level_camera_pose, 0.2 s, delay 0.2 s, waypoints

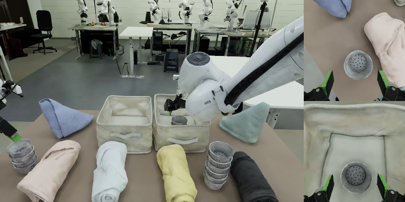R 134 461 729, -3 87 50, 100 0 6, 87. L -458 405 495, 18 94 29, 85 0 -53, 86. Camera 562, 1 48 88, 100 -2 0
R533615432497587550600500506087 L386601374518594529585500447086

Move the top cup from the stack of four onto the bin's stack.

R538599414496587550600501507087 L385601374518594529585500447087
